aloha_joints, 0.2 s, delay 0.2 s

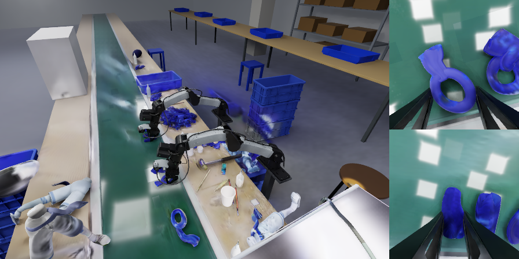R joints 8 158 147 -61 2 1, 587 -239 10, 31 0 -95, 10 -99 3, 35. L joints -15 157 147 -60 -1 -1, 575 158 19, 32 -7 -94, -24 -97 -1, 72. Camera 727 929 878, -30 -76 -57, -93 37 -1
[-0.261, 2.747, 2.562, -1.052, -0.015, -0.014, 0.74, 0.133, 2.760, 2.563, -1.058, 0.036, 0.018, 0.35]

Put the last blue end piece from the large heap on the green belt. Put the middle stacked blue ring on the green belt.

[-0.250, 2.745, 2.539, -1.040, 0.002, -0.003, 0.33, 0.149, 2.760, 2.574, -1.072, 0.005, 0.000, 0.00]
